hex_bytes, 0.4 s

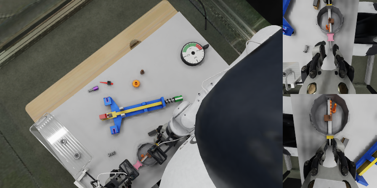R 77 1064 5, -34 89 -31, -72 -3 70, 16. L -45 1034 -113, 46 77 44, 69 0 -73, 22. Camera 1082, 0 98 18, 100 0 0

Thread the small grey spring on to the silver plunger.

800800800800800800FE67885AB7A96A2631A1BC21
